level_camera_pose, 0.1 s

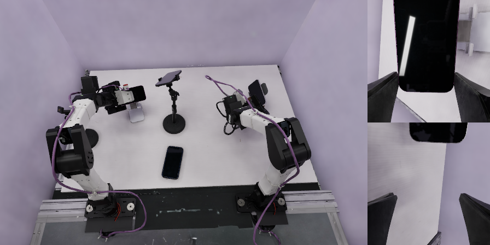R 333 867 551, 67 52 53, 57 -82 7, 86. L -311 825 632, 45 64 62, 25 58 -78, 71. Camera 963, -1 85 52, 100 1 0
R583717388567552553557418507086 L422706408545564562525558422071

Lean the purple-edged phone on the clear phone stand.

R586718392571548552553415506087 L422706408545564562525558422031
